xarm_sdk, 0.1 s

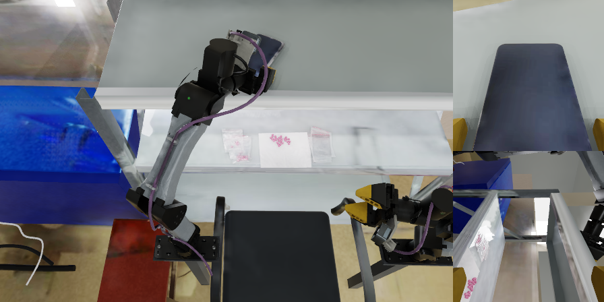R 59 -103 192, 19 98 -1, 0 1 100, 92. L 350 164 385, 80 -47 -37, -50 -87 0, 92. Camera -257 191 993, 50 4 -86, 2 -100 -3
right.set_servo_cartesian([58.9, -103.0, 191.5, 90.4, 0.0, 168.9])
right.set_gripper_position(842)
left.set_servo_cartesian([350.3, 163.8, 385.0, 179.4, -68.2, -29.5])
left.set_gripper_position(844)

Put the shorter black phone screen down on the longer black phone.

right.set_servo_cartesian([58.9, -103.0, 191.4, 90.4, 0.0, 169.0])
right.set_gripper_position(850)
left.set_servo_cartesian([334.1, 173.3, 415.9, 178.8, -69.3, -28.8])
left.set_gripper_position(846)
